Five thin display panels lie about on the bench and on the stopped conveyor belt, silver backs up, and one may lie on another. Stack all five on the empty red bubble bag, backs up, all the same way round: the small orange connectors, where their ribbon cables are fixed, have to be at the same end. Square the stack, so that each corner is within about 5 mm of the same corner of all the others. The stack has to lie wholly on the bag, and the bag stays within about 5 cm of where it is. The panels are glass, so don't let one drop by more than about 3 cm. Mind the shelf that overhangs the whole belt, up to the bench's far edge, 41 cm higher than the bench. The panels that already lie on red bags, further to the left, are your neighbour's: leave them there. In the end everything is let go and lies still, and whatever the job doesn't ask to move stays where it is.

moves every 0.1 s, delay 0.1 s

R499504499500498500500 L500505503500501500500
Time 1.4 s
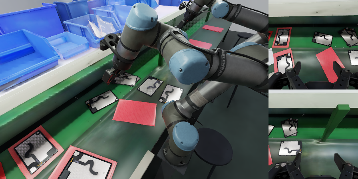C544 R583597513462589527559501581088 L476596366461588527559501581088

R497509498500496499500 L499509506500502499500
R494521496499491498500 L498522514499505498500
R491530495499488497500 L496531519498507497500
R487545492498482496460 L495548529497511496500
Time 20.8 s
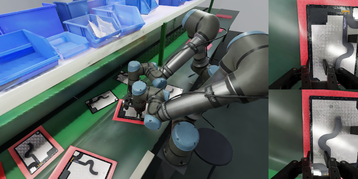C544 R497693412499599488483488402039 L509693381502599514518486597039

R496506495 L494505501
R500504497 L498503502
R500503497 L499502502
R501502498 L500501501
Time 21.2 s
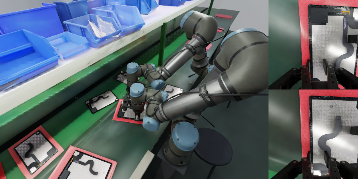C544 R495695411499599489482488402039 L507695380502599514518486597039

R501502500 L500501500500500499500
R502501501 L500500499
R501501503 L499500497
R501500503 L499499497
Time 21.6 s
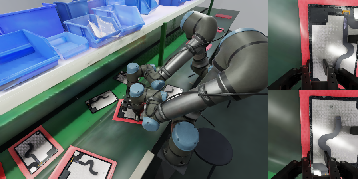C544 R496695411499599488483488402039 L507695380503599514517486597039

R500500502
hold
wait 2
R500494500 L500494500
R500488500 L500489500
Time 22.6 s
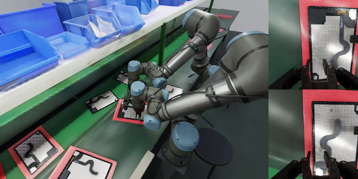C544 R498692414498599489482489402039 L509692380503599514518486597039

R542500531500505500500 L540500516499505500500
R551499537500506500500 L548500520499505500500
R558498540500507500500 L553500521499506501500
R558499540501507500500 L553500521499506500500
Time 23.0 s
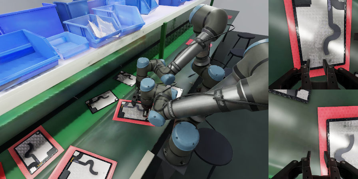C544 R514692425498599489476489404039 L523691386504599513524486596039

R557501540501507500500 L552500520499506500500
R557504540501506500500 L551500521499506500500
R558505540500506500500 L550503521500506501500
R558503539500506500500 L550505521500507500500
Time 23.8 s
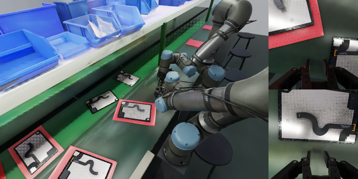C544 R557694453497600491461490409039 L561693402505599511539488591039

R550499533500505500500 L540500519499505500500
R542500527500505500500 L533500515500504500500
R527500517 L520500510
R519500511 L514500507500502500500
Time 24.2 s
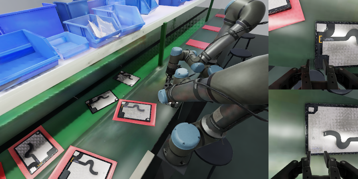C544 R575693465495600491455490411039 L575693408505599510545489589039

R507500505 L505500504
R504500502 L503500502
hold
hold
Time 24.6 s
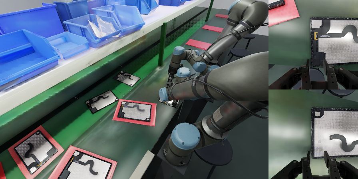C544 R578693467495600492454490412039 L577693409506599509546489588039

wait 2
R500504500 L500503501
R499507500 L501507501
R499510500 L501510500
R500510500 L502511499
R500508499 L501509500
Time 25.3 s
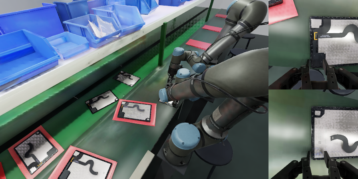C544 R578696467495600492454490412039 L577695409506599509546489588039

R499505499 L501507501
R499503499 L501504500
R500502500 L501502499
hold
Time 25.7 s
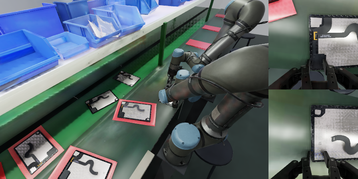C544 R578698466495600491454490412039 L578698410506599509546489588039

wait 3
L500501500
hold
R499500498 L500500502501500501500
R499499496 L500498504
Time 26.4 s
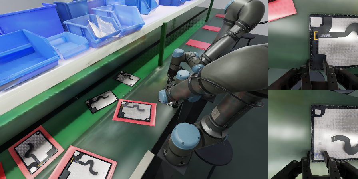C544 R578698466495600492454490412039 L578698410505599509546489588039

R499495496 L500493504
R500491498 L500490504
R497490496499502500500 L495489502501501500500
R495492494499504500500 L489491500502503500500
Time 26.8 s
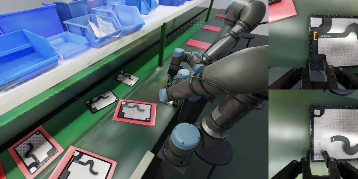C544 R578696466496600492454491412039 L578696410505599509546490588039

R490492488499509500500 L474491494501509500500
R487490483499513501500 L464490490501514500500
R481487474499520501500 L445488485501521500500
R478486468499524501500 L435488482501524499500
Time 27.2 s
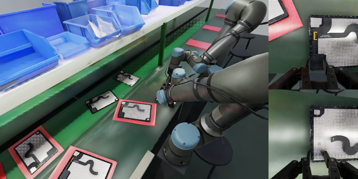C544 R575694462495600492443491418039 L568693407506599509557490581039

R474489461499527501500 L426492481501527499500
R473494459500527501500 L427496482501528499500
R471497456500528501500 L426499485501529500500
R469497453499529501500 L426500486500529500500
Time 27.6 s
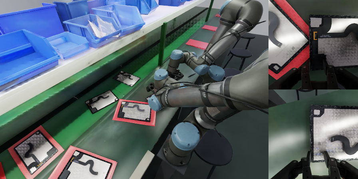C544 R567691449492600495419491442039 L541691399509599506581489558039

R466497449499530501500 L425501488500530500500
R464497446499531501500 L425501489500531499500
R460497442499532501500 L426501491501532499500
R458497439499532501500 L427501492500532499500
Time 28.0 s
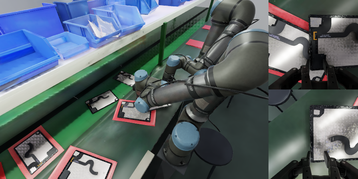C544 R555691431491600498403491477039 L513691394511599502597489523039

R462498446499527501500 L440501495500528499500
R466497454500523501500 L452501497500523499500
R477498471500515501500 L472502498501515499500
R482497479500510501500 L482502499500510499500
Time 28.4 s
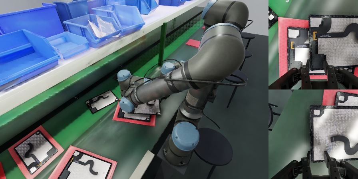C544 R543691413491600501401491510039 L491691392511599499599489490039

R491498491499504501500 L494501500500504499500
R493497495
R497498499 L503501500
R497498499 L503501501
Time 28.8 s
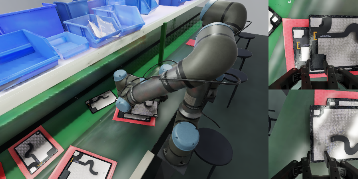C544 R541691409491600501402491516039 L488691392511599498598489484039

R497498499 L503501501
R497498499 L503501501
R497498499 L503501501
R497498499 L503501501
R497498499 L503501501
R497498499 L503501501
R497498499 L503501500
R497498499 L503501501
R497498499 L503501501
R489498496 L495501498
R481498493 L487501495
R469498488 L475502491500501499500
R464499486500501501500 L470503490
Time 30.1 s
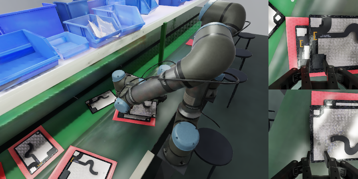C544 R537691408491600501402491516039 L484691391511599498598489484039

R468501488 L474506491
R477504491 L483508494501501499500
R487504496 L494509497
R492504497 L498507500
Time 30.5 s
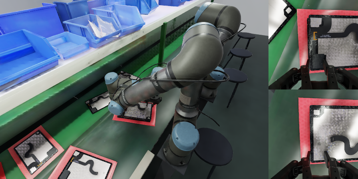C544 R528693405491600502402491517039 L475693388511599498598489483039

R496502499 L502505501
R496501499 L503504501
R499501500 L502503500
R501502501 L501502500500500500500
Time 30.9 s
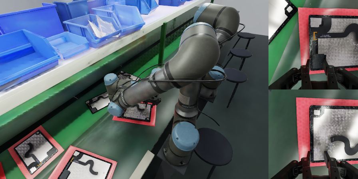C544 R528694404491600502402491517039 L474694388511599499598489483039

R502501500 L499501500
R503499499 L497500500
R502499499 L497500501
hold
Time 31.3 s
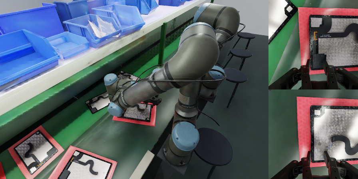C544 R528695404490599502402490517039 L474694388511599499598489483039

hold
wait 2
R500494500 L500494500
R500488500 L500489500
R495487503501499500500 L496487500500499500500
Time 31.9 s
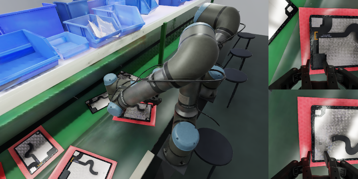C544 R529694404490600502402490517039 L474693388511599499598489483039

R490490506500497500500 L492490501500497500500
R477495514500493500500 L482495503500493500500
R468498520500490499500 L475498505499490500500
R451500530500485499500 L463500507499485500500
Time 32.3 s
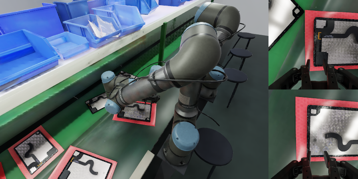C544 R524690407490599501401490512039 L470690388511599499599489488039

R442501536500482500500 L456500508499482500500
R435501540499481500500 L452501509500480500500
R436501539500481500500 L454501510500480499500
R435501538499481499500 L455503510500481499500
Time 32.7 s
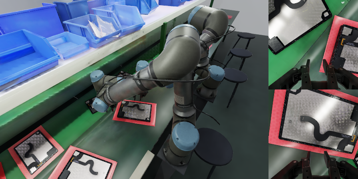C544 R502690420490600499401490490039 L454690392511599500599489510039

R435501537500480499500 L456505511500481499500
R434504536499481499500 L457508511499481500500
R434506535500481500500 L457508512499480500500
R433508535499481500500 L457508512499481500500
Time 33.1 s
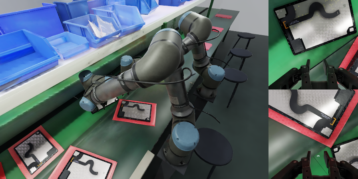C544 R478691434492600496406491466039 L438692396511599503593489534039

R433508534500481500500 L458507513500481499500
R442508529500484499500 L465507512500484499500
R453509523500487499500 L472507510500486499500
R470511515500491499500 L483507507500491500500
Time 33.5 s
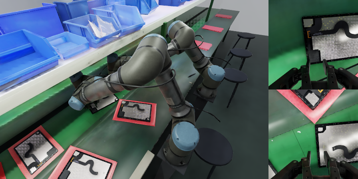C544 R455693445493600494416491446039 L423694400511599505584489554039

R480513510500494500500 L488506505500494500500
R492509504 L495504502
R496504503 L497501501
hold
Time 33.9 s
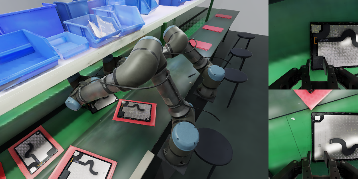C544 R449696448494600494420491440039 L419696402510599505580489560039

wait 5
R500503499 L500504499
R500506498 L501508499
R500508498 L501511499
R501509498 L501512499
R501508499 L501509499
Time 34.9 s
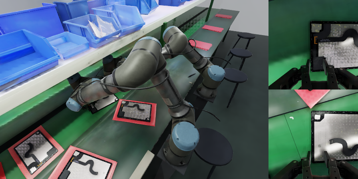C544 R448698448494600494420491440039 L419699402510599505580489560039

R500507498 L502507500
R500505498 L502505500
R500504499 L501505500
R500502499 L501503500
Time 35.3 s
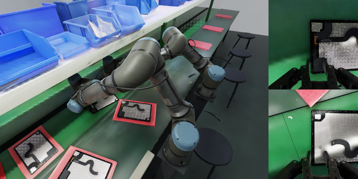C544 R448700448494600494420491440039 L420701402510599505579489560039

R501502499
R501502499
R501502499
R501502499
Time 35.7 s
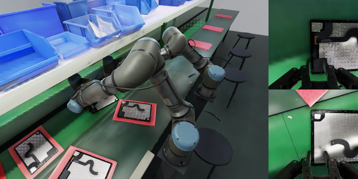C544 R448700448494600494420491440039 L420701402510599505579489560039

R501502499
R501502499
R501502499
R501502499
R501502499
R501502499
R501502499
R501502499
R500500497 L503501502
R498499494 L505500504
R498488494 L505490504
R500500500 L500500500
R500500500 L500500500
R499503499 L498504499
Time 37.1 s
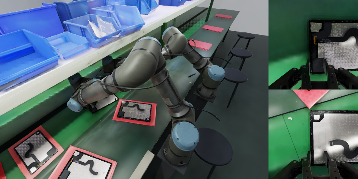C544 R448700448494600494420492440039 L420700402510599505579489560039

R500499498
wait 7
R501499501 L499499499
R502499503 L498498498500499500500
R501500502 L499500499
R499500502 L499501500
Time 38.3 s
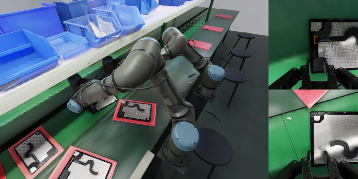C544 R448700447494600494420492440039 L420700401511599505579488560039

R499501501 L500503501
R499503501 L500504501
R500503501 L500503501
R501503501 L500503501
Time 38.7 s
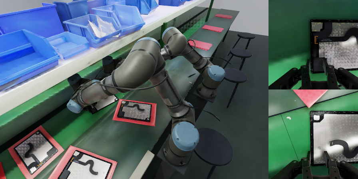C544 R448700447494600494420491440039 L420701401510599505579489560039

L500502501
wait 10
R499500499500499500500 L502500502
R498498497 L504500504
R498487496 L504489504
R498477496 L504479503
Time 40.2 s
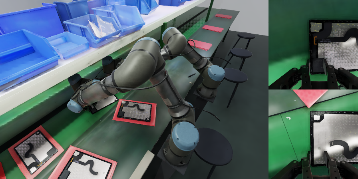C544 R447700447494600494421492440039 L420701402510599505579489560039

R503468495499501501500 L505470503501502500500
R507466493499502502500 L507469503501503500500
R521477488499506501500 L515480502501507500500
R530488484500509501500 L520491500501510499500
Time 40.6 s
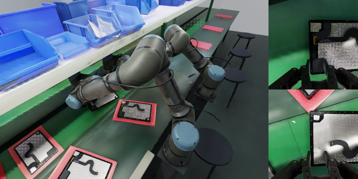C544 R450691446494600494419491442039 L421691401510599505580489559039

R547496478500514501500 L531500499501515499500
R555495474500516502500 L536500499501517499500
R562496472500519501500 L542500499501519500500
R560495471500519502500 L542499499501519500500
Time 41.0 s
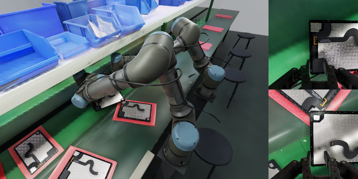C544 R468690439493600495410492457039 L432691400511599504589488543039

R560495470500519502500 L544499500501520500500
R560495469500519502500 L544500500501520500500
R559496468500519501500 L546500501501520500500
R559496468500519501500 L547500501500519499500
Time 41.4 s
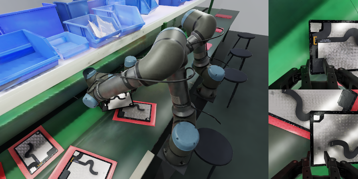C544 R491690428492600498402492480039 L447690399511599502597489520039

R559496467500520502500 L549500502500520499500
R558496466500520502500 L550501501500520499500
R548496471500517502500 L544500501501518500500
R539497476500514502500 L538500501500515500500
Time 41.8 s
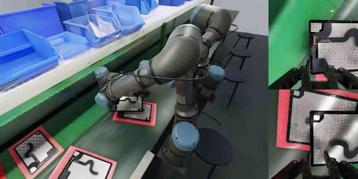C544 R514690417492600501400492505039 L463690399512599499599488496039

R524497485500509502500 L525500502500510499500
R515497489500507501500 L519501501500506499500
R504497496499503501500 L509501501
R501498498 L507500501
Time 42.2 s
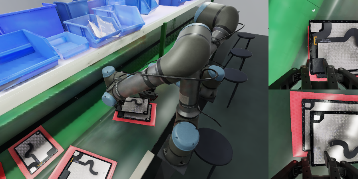C544 R523689411491600502402491516039 L471690400511599498598489484039

R498498500 L504500501
R497498500 L503501500
R497497500 L503501500
R497497500 L503501501
R497497500 L503501501
R497497500 L503501500
R497497500 L503501500
R497497500 L503501500
R497497500 L503501500
R497497500 L503501500
R497497500 L503501501
R499497495 L505501495
R501497489 L507501490
R504499481501500502500 L510502481
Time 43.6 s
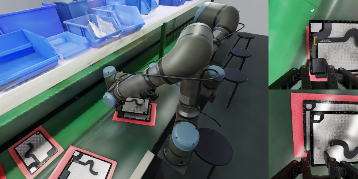C544 R524689410491600502402491517039 L472690399511599498598489484039

R506500477 L512502478501501500500
R505502481 L511505481
R502504486 L508506487
R499506494 L505508494
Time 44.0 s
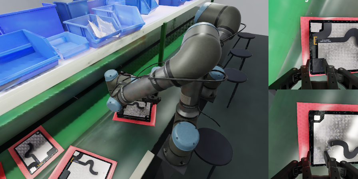C544 R527690402491600503402490517039 L475691392510599499598490483039

R498506497 L504507497
R497503501 L503505500
R497502501 L504504500
R499501500 L502503500
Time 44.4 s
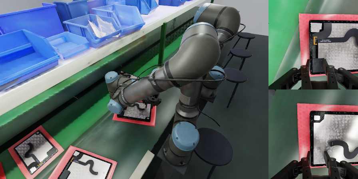C544 R527692401490600503402490517039 L475693391510599499598490483039

R500502500500501500500 L500502500500500500500
R502501499 L499501500
R502500500 L497500501
R502500500 L498500500
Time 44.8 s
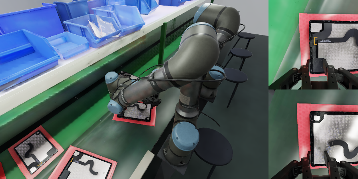C544 R527693401491600503402490517039 L475693391510599499598490483039

hold
hold
hold
R501494501 L500494500
R500488501 L500488500
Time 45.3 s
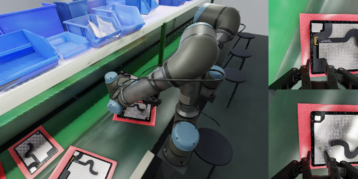C544 R528693401491600503402490517039 L475693391510599499598490483039

R501487505 L500486506
R501490509 L501490511
R503496522500501500500 L503495526500502501540
R505500533500503500500 L505498536500503501540
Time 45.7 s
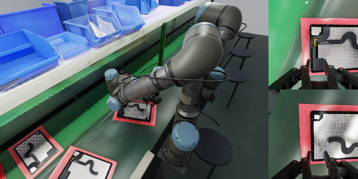C544 R528689403490600503402490518039 L475689394510599499598490483040

R506501548500504500500 L507500555500505500540
R507500557500505500500 L508500564500505500534
R506502563500505500500 L508501573500506500522
R505505563500506500500 L507501572500505501510
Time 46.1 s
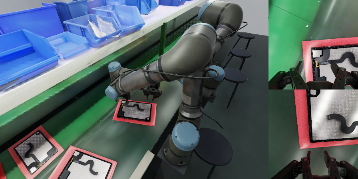C544 R530689421491600503403490523039 L477689413509600498597490477083

R503506563500506499500 L504504573500506500500
R501506563500507499500 L503506573500506500500
R497506562500507499500 L500508574500507500500
R496508562500507500500 L499507573500507501500
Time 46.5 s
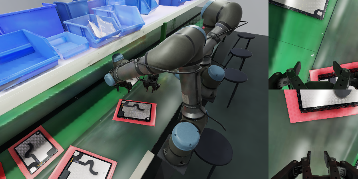C544 R531691444492600504405491531039 L478690440509600498595491470088

R491508561499507500500 L494507573500507501500
R488507561499507500500 L492508572500508501500
R481507558499508499500 L486508571500508500500
R478507557500509499500 L483509570500509500500
